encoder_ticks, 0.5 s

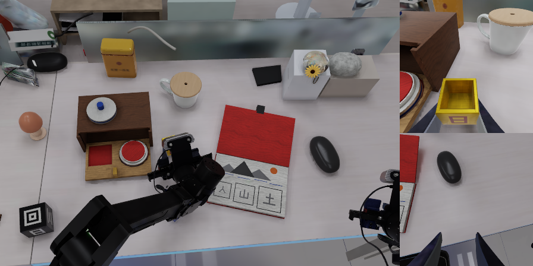R joints -38 55 51 -49 -18 -22, 233 -430 170, 63 -14 -77, -21 -98 0, 39. L joints -47 133 85 6 -60 -37, 455 7 38, 89 29 -35, 30 -95 -3, 38. Camera 30 15 865, 49 -9 -86, -7 -100 7
1616,2674,2631,1491,1841,1803,39,1518,3564,3017,2121,1367,1625,38

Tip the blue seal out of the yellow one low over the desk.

1616,2674,2631,1491,1841,1803,40,1516,3585,3015,2149,1364,1620,0
